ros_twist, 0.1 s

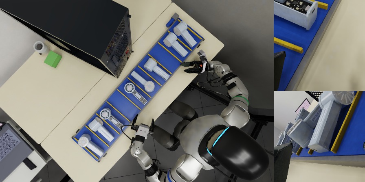R 259 -229 63, 70 71 -1, 45 -45 -77, 66. L 227 123 68, 39 -78 -49, -90 -44 -1, 82. Camera 329 79 867, 4 -4 -100, -73 -69 0

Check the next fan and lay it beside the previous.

right_twist: {linear: {x: 0.011, y: 0.127, z: 0.010}, angular: {x: -0.99, y: -0.70, z: -0.91}}
right_gripper: {position: 0.066}
left_twist: {linear: {x: 0.000, y: 0.000, z: 0.000}, angular: {x: 0.00, y: 0.00, z: 0.00}}
left_gripper: {position: 0.082}
